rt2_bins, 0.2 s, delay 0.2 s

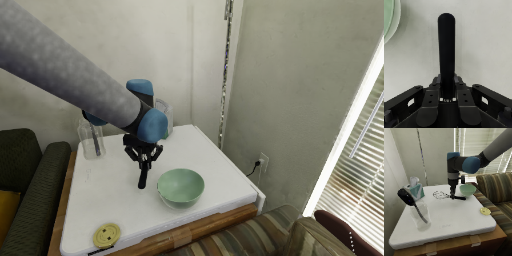R 705 77 58, -1 0 -100, -60 80 1, 15. Camera 323 -347 492, 76 47 -45, 54 -84 5

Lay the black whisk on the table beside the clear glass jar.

0 112 152 126 128 128 100 255
